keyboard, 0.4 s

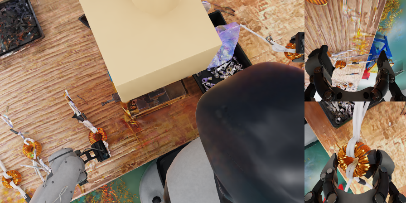R 532 994 385, -53 84 8, 3 -8 100, 75. L -264 1041 -51, -11 99 -5, 48 1 -88, 95. Camera 1174, 0 98 19, 100 0 0

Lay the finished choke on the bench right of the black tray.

R> d13 f9 w42 k1 e12 j2 x41
